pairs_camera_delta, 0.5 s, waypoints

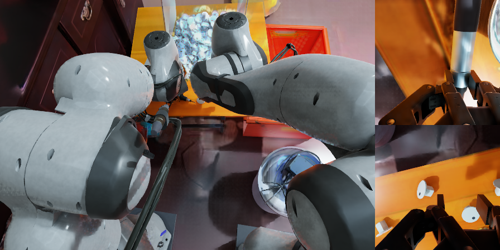R 126 -106 848, 8 39 92, -96 -22 17, 49. L -35 -115 919, 13 30 95, 39 -89 23, 27. Camera 1310, -7 -38 -92

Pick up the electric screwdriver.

R: position x=+0 y=+0 z=+0 grip=+1 | L: position x=-40 y=+19 z=-5 rotation rx=-0.6 ry=-0.3 rz=+0.1 grip=-26
